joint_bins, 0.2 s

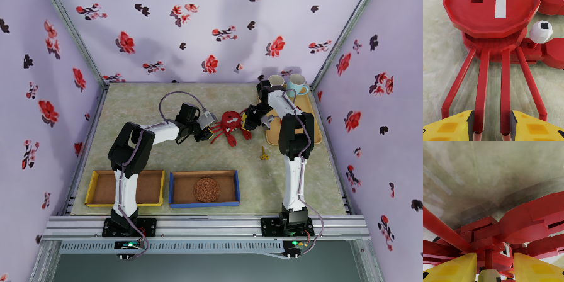R joints 7 133 112 -64 -29 103, 451 -165 50, -1 49 -87, -100 7 5, 29. L joints -28 119 74 -2 24 26, 422 -1 44, 36 -65 -67, -89 -46 -3, 29. Camera -174 2 949, 51 -1 -86, -1 -100 1

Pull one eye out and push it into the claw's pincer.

126 130 130 127 127 126 82 128 128 128 128 128 128 49
